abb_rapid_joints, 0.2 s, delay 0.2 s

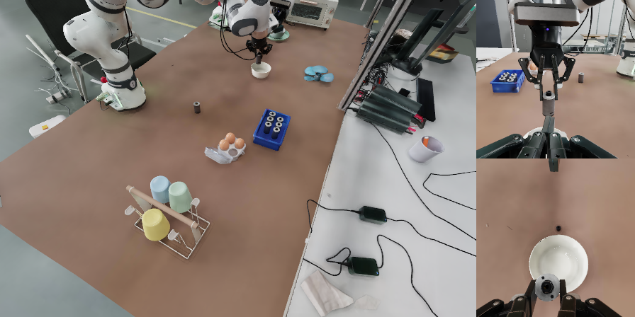R joints -3 40 50 -110 -10 153 -55, 459 2 148, -7 48 -88, 98 17 2, 30. L joints -85 41 69 -139 -119 80 143, 443 159 194, 1 -97 -25, -100 -1 1, 0. Camera 832 -1083 769, -21 54 -82, 89 45 6
T_ROB_R: MoveAbsJ [-2.9,40.0,50.2,-109.6,-10.1,152.5,-55.3], vmax, fine, tool0;
T_ROB_R: g_MoveTo 30.4;
T_ROB_L: MoveAbsJ [-84.7,41.0,69.3,-138.6,-118.6,80.1,143.1], vmax, fine, tool0;
T_ROB_L: g_MoveTo 0.2;

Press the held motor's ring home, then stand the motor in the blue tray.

T_ROB_R: MoveAbsJ [5.0,46.6,46.6,-99.6,-11.7,150.5,-53.4], vmax, fine, tool0;
T_ROB_R: g_MoveTo 0.1;
T_ROB_L: MoveAbsJ [-75.4,44.3,54.6,-128.0,-128.5,77.0,143.4], vmax, fine, tool0;
T_ROB_L: g_MoveTo 0.4;
